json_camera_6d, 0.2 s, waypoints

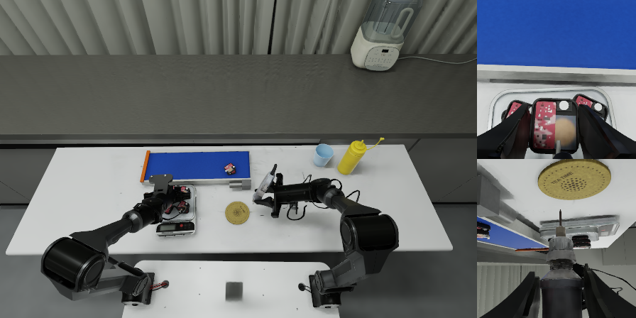R 69 131 888, -84 16 52, -19 81 -56, 33. L -241 115 941, 2 -15 99, 100 -2 -3, 36. Camera 933, 0 -57 -82
{"right": {"position": [0.069, 0.131, 0.888], "rotation": [0.506, 0.571, 0.647, -0.191, 0.805, -0.561], "gripper": 0.033}, "left": {"position": [-0.241, 0.115, 0.941], "rotation": [-0.020, -0.989, -0.150, 1.000, -0.016, -0.027], "gripper": 0.036}}

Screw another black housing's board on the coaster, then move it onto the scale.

{"right": {"position": [0.069, 0.130, 0.888], "rotation": [0.505, 0.569, 0.649, -0.190, 0.806, -0.560], "gripper": 0.008}, "left": {"position": [-0.267, 0.116, 0.952], "rotation": [-0.053, -0.990, -0.134, 0.996, -0.062, 0.061], "gripper": 0.025}}
